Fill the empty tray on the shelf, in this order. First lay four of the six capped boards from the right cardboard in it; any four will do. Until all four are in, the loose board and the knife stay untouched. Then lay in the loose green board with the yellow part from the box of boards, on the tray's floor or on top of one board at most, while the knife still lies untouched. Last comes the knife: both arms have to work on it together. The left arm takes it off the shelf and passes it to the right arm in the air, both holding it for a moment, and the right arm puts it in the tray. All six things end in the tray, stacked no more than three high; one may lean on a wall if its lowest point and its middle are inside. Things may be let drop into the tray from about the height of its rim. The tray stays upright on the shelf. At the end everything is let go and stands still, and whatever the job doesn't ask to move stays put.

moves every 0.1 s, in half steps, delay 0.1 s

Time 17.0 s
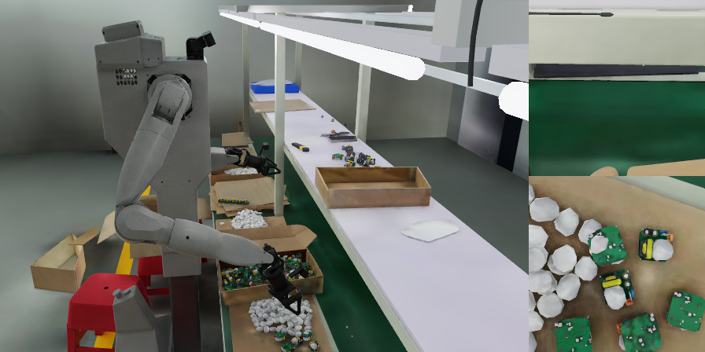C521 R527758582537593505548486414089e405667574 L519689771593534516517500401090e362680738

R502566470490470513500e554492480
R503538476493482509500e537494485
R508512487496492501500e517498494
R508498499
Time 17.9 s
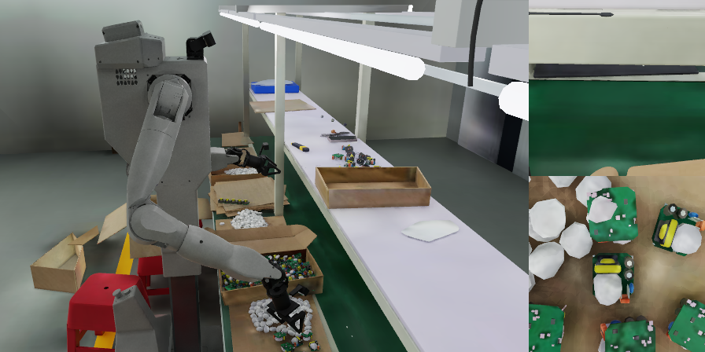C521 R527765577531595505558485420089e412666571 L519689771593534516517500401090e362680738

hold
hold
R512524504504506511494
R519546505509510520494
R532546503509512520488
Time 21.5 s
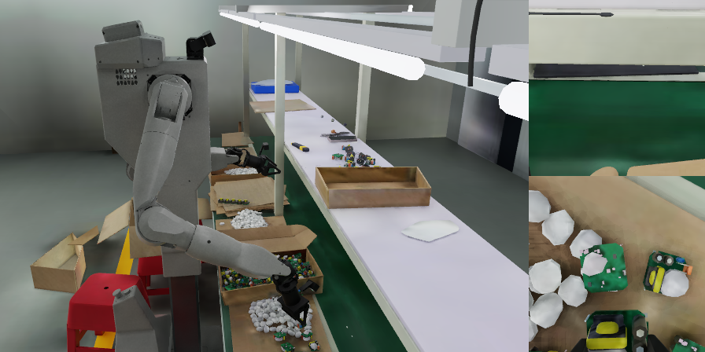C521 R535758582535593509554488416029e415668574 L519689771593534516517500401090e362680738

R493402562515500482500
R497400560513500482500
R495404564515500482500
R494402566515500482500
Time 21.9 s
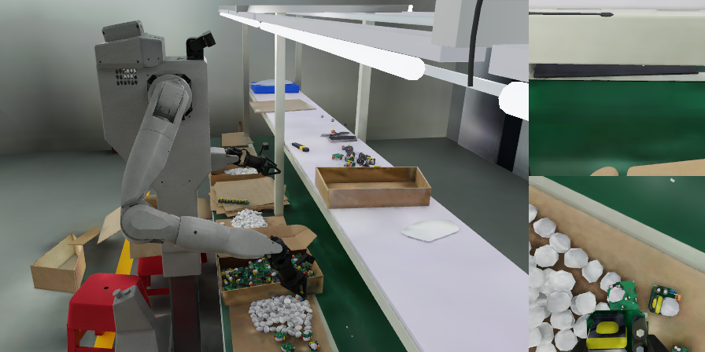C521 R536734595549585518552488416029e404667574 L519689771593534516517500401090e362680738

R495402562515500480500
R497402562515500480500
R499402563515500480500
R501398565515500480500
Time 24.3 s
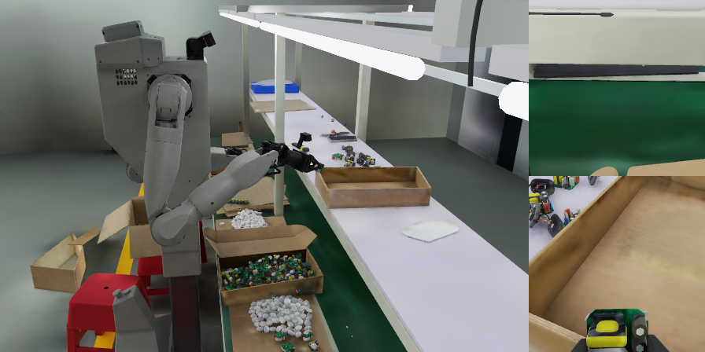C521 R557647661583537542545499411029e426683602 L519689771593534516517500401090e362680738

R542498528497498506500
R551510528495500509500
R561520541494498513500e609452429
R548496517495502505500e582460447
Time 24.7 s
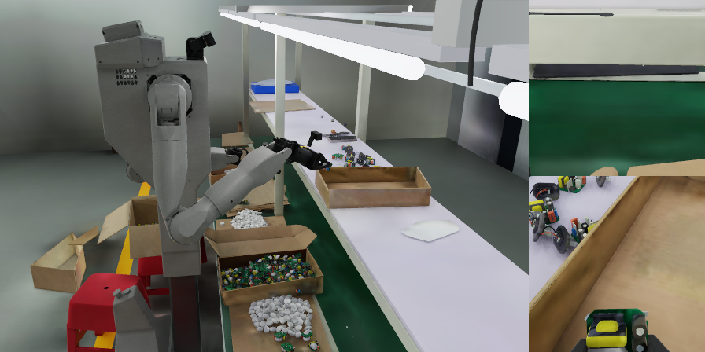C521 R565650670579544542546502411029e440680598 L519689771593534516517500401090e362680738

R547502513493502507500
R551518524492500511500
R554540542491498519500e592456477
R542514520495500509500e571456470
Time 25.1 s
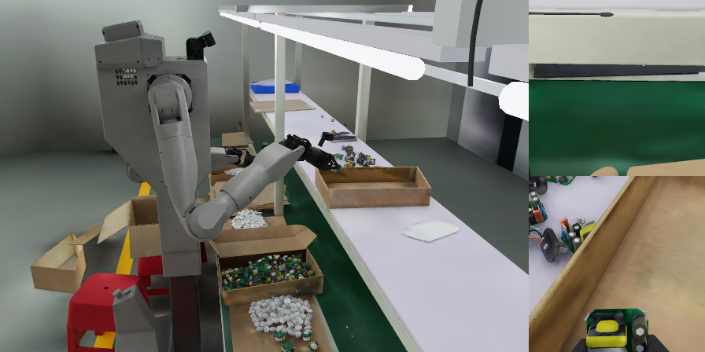C521 R574656677574553541547502412029e456673591 L519689771593534516517500401090e362680738

R527492494496502501516e540470476
R514486486497502495516
R503498496498500500512
R498504502
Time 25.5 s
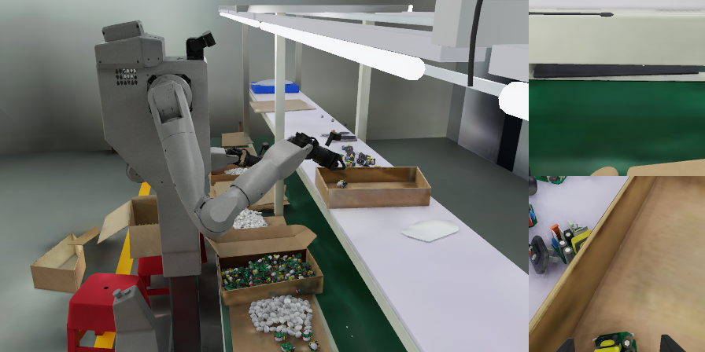C521 R577653674576553538545499411043e462669589 L519689771593534516517500401090e362680738

hold
hold
hold
R476492486505500493500
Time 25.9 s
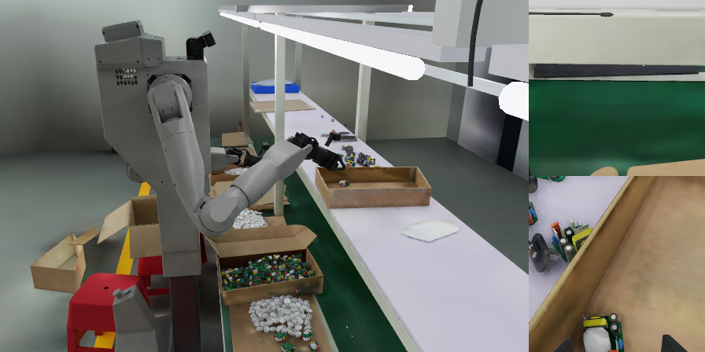C521 R577653674576553538545499411043e460669587 L519689771593534516517500401090e362680738

R449482472508500485500
R438490469506500485500e444468413
R439500461501500490506e447454403
R440492457503500490506
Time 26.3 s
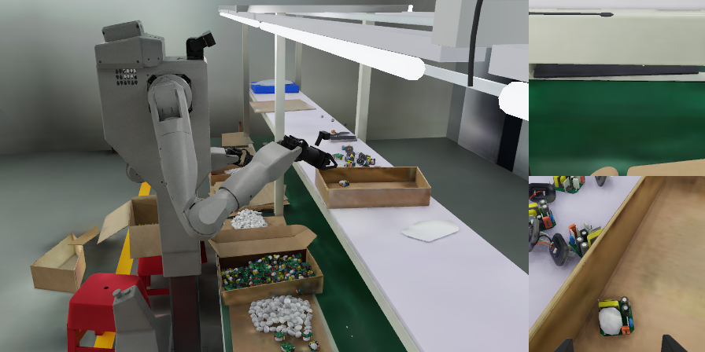C521 R567651672579544542546501411045e451666578 L519689771593534516517500401090e362680738

R446482458504502488500
R438500467501500494506e441458433
R432502470503498496506e439452430
R438500465
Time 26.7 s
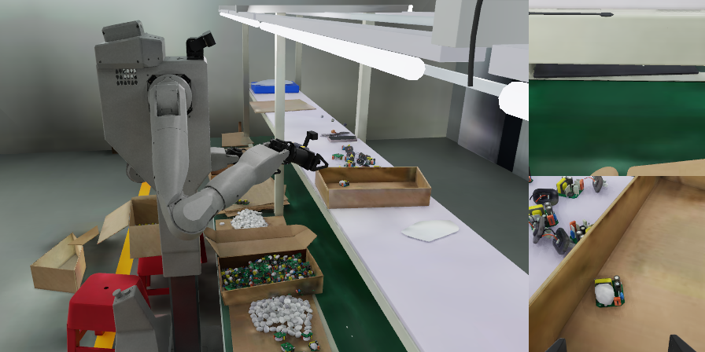C521 R556648665582538543546501411053e441659565 L519689771593534516517500401090e362680738

R445496464501500496506
R458504480500500498506
R457508479500500498500
R469502487
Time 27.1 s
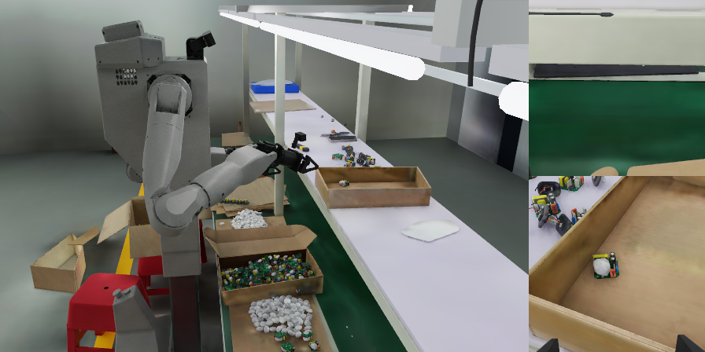C521 R547647659583535543546501411058e432652557 L519689771593534516517500401090e362680738

R467496479501500496500
R473502488
R472500484500500498505
R468504487500500500505
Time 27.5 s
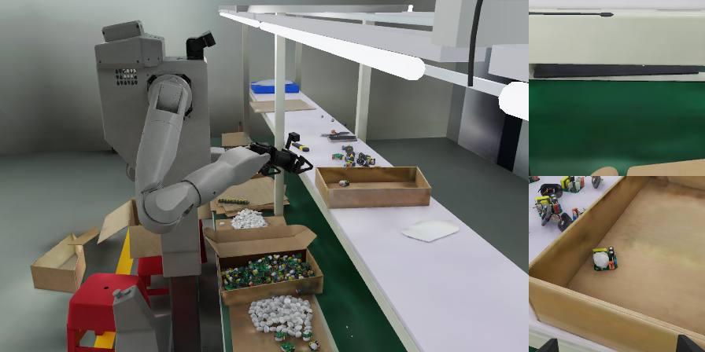C521 R542646656584533543546501411060e425648553 L519689771593534516517500401090e362680738

R472498484
R473502490500498500500
R479502491
R483500491500500498500
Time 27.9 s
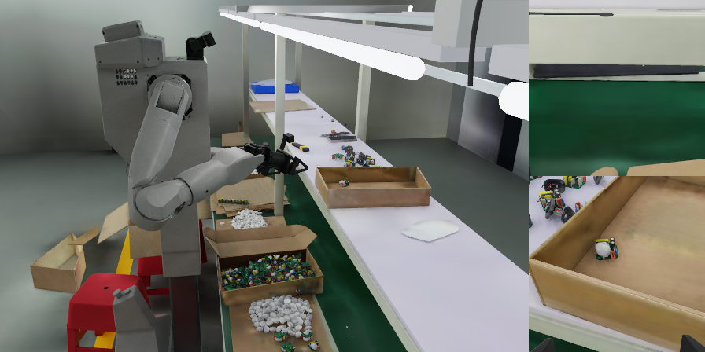C521 R538645653584532543545500411062e420645550 L519689771593534516517500401090e362680738

R483502493
R485498494
R485498494
R488498496500498498500
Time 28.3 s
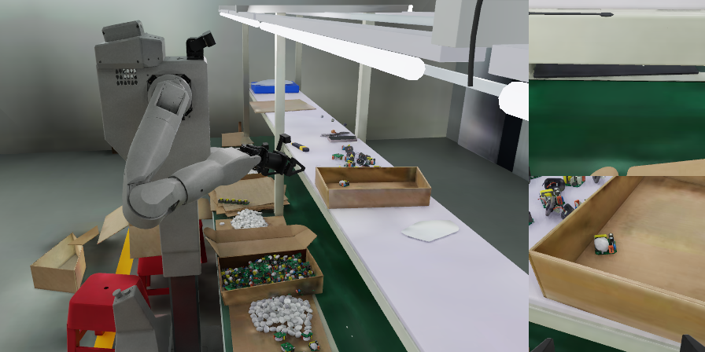C521 R535645652585532543545500411062e417642549 L519689771593534516517500401090e362680738

R494500497
Re493504503
Re495506505
hold
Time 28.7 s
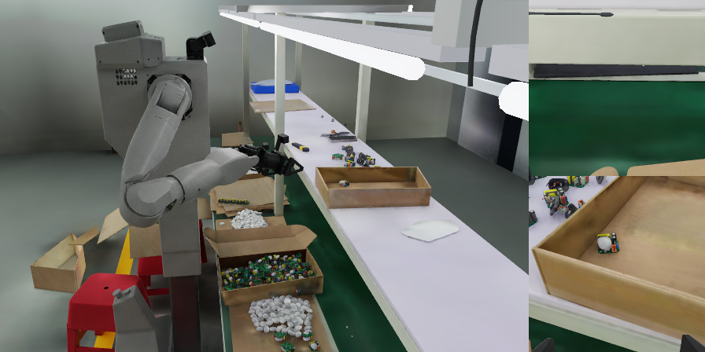C521 R534645652584531544546500411062e415642548 L519689771593534516517500401090e362680738

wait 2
R505506495502504502500e497506504
R520526477503510507500e495512507
R538552449504518513500e492520515
R557584417505528519500e487526520
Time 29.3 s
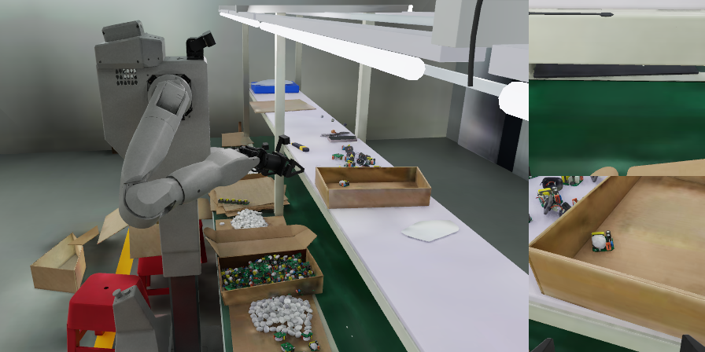C521 R537649648585534540541503409062e414644550 L519689771593534516517500401090e362680738

R562608394508538525500e486534526
R563630376510544530500e485540532
R553648362513548532500e482544538
R538668352515552537500e482546542
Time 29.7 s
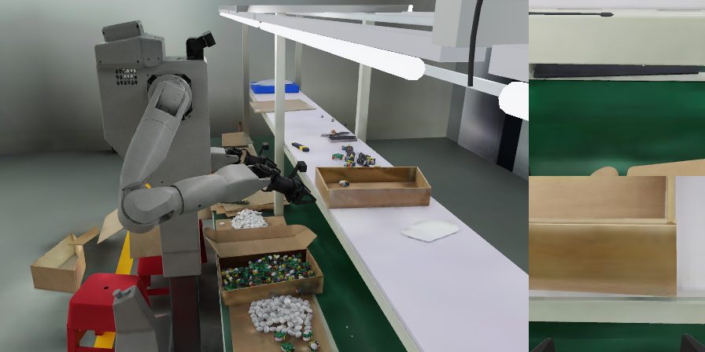C521 R549674624585550518512514402062e411650555 L519689771593534516517500401090e362680738

R516684347517554539500e481548546
R493692351518556541500e483550550
R470698360518556543500e484550552
R447696377518554543500e486548553
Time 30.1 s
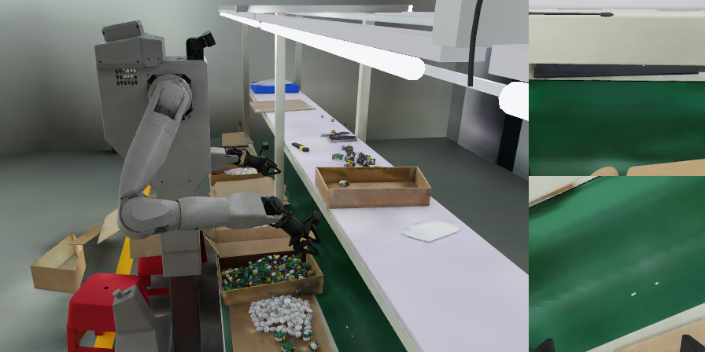C521 R548712594569572494469522407062e408659563 L519689771593534516517500401090e362680738

R429688395518552541500e486544553
R415674415519548539500e487540551
R410656436517542535500e489534547
R413634457516536531500e492530541
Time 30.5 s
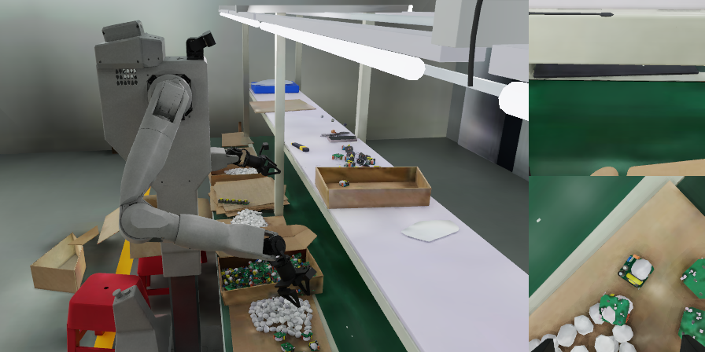C521 R532747575542589485435518426062e406666572 L519689771593534516517500401090e362680738

R423608471513530524500e493524535
R444576484510524518500e496518528
R469542493506514511500e500512516
R492514499504506503500e501506508
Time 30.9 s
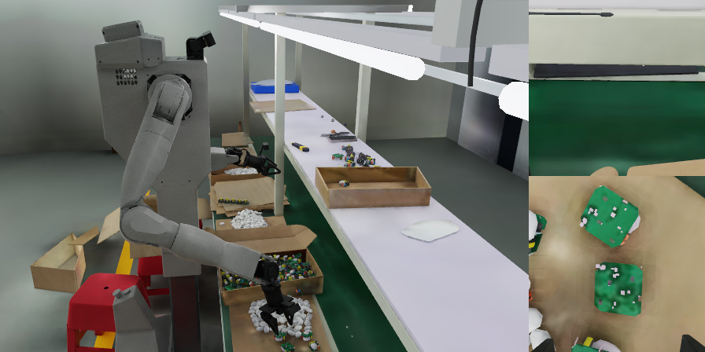C521 R518764570526595485422511439062e404670577 L519689771593534516517500401090e362680738

hold
R504498501
R501500504
hold
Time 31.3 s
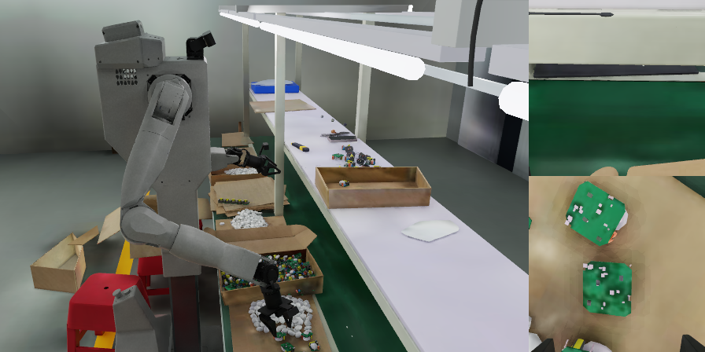C521 R518764570526595485422512439062e404670578 L519689771593534516517500401090e362680738

hold
hold
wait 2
R512526502504502511500
R520546501507504519500
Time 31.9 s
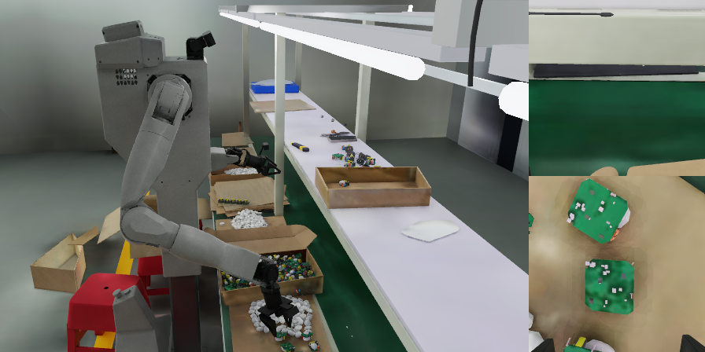C521 R519767570523597487420510440062e409671579 L519689771593534516517500401090e362680738

R530548500509504520500
R526526502507502509500
R514522500
R504528499
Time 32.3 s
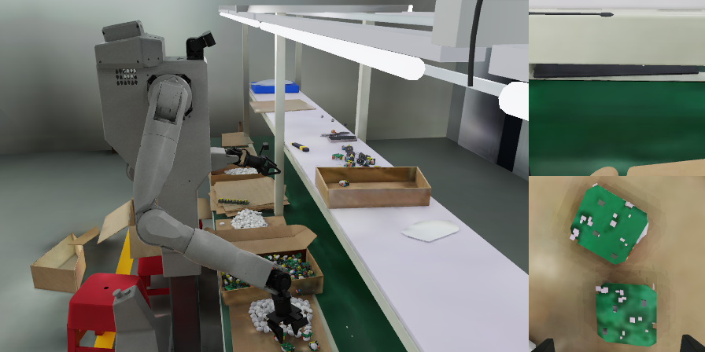C521 R525771570518598490419509442062e416674582 L519689771593534516517500401090e362680738

R494534497e517498494
R498526498e515496492
R503516494
R510508485
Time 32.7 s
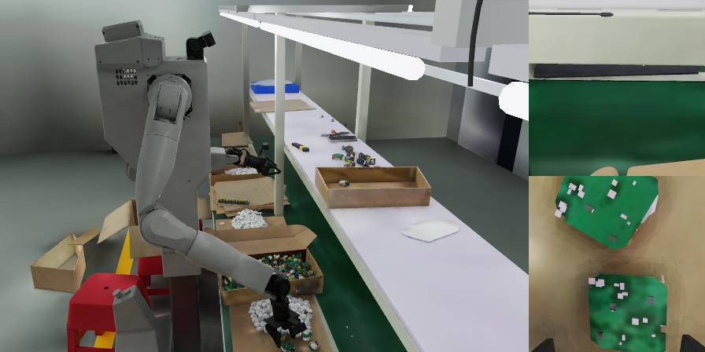C521 R522779573515599492419507441062e418674582 L519689771593534516517500401090e362680738

R510508487
R505512493
R501514494
R499508496498500502494
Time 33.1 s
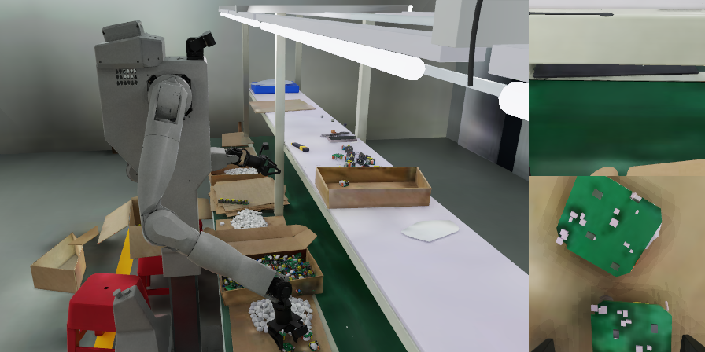C521 R524780571516598491419508442062e420675582 L519689771593534516517500401090e362680738

R501502494498500500494
R501500496498500500488
R499500496498500500488
R499500496498500500488
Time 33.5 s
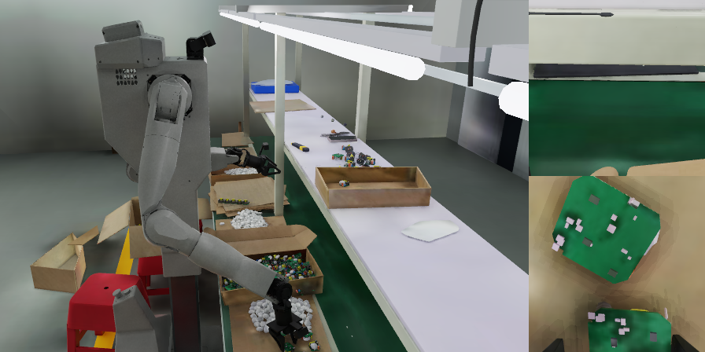C521 R524781570516598491419508442046e421675583 L519689771593534516517500401090e362680738

R499500496498500502488
R499500496500500502488
R500500498500500500488
R500500500500500500488
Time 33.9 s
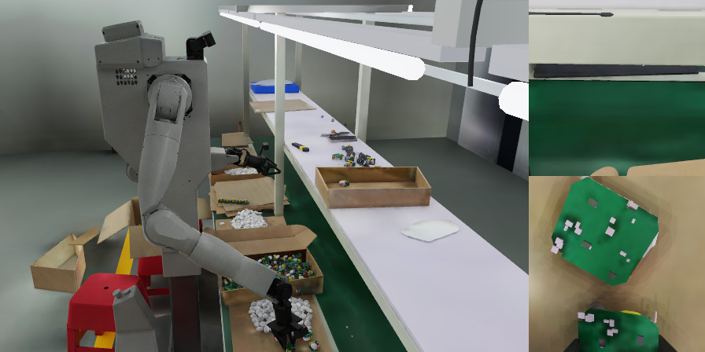C521 R524781570516598491419507442035e421675583 L519689771593534516517500401090e362680738

R500500502500500500494
R500500500500500500494
R498502500500500500494
R500500500500500500504
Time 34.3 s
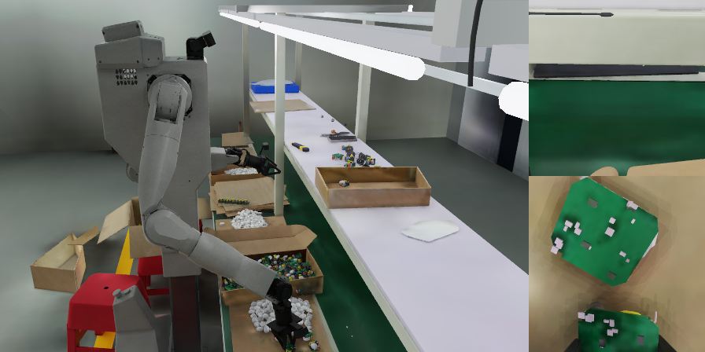C521 R524781570516598491419507442035e419674582 L519689771593534516517500401090e362680738

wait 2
R500462500499498494500
R500422500496498489500
R501396508494496483500
R499396510494494483500
R499398532497488479500
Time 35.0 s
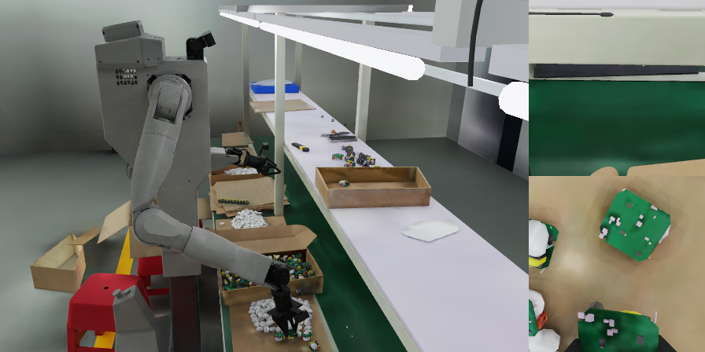C521 R526763572526596488421514440035e411671578 L519689771593534516517500401090e362680738

R505398549498484475500
R506398555498482475500e453458459
R506398553498482475500e462456458
R511394550496482475500
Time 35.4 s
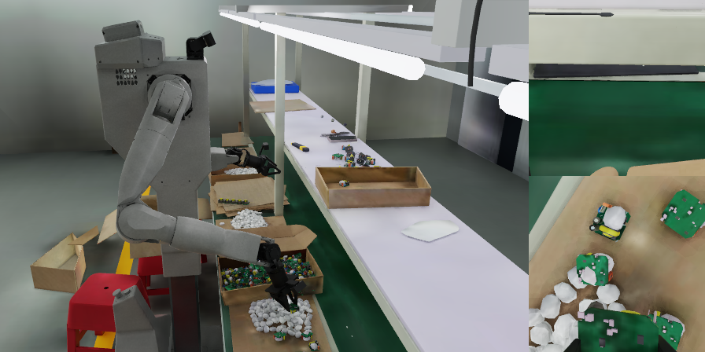C521 R528743583543590491432526431035e402665572 L519689771593534516517500401090e362680738

R511394552498482475500
R510398558498482475500
R508398556498482473500
R510396556498482473500
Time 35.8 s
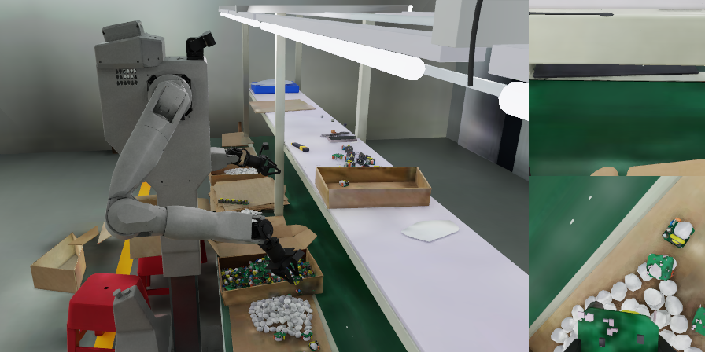C521 R531720595561579497449537422035e396658566 L519689771593534516517500401090e362680738

R510396554498482475500
R512396554498482475500
R512394554498482473500
R512394556498482473500
